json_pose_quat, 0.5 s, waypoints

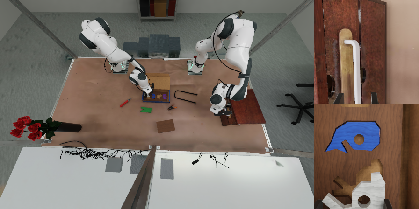R 396 -113 58, 1 0 -100, 100 -6 1, 73. L 600 645 215, -4 64 -76, 4 -76 -65, 35. Camera 854 35 1063, -31 -2 -95, -2 100 -1
{"right": {"position": [0.396, -0.113, 0.058], "rotation": [0.003, 0.727, 0.686, 0.001], "gripper": 0.073}, "left": {"position": [0.600, 0.645, 0.215], "rotation": [0.343, -0.939, -0.024, 0.012], "gripper": 0.035}}

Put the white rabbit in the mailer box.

{"right": {"position": [0.401, -0.104, 0.032], "rotation": [-0.001, 0.729, 0.685, -0.002], "gripper": 0.033}, "left": {"position": [0.600, 0.644, 0.215]}}
